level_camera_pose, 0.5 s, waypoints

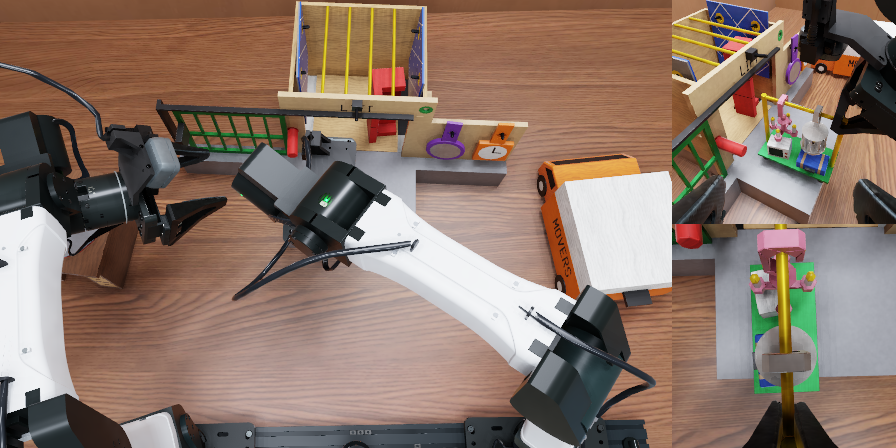R -10 717 267, 4 91 42, 100 -1 -7, 7. L -157 627 275, 86 34 37, 40 -1 -92, 60. Camera 893, 0 94 33, 100 0 0
R497679317504591542600499493007 L461657319586534537540499408060

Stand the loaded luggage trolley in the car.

R497683324504590544600499492000
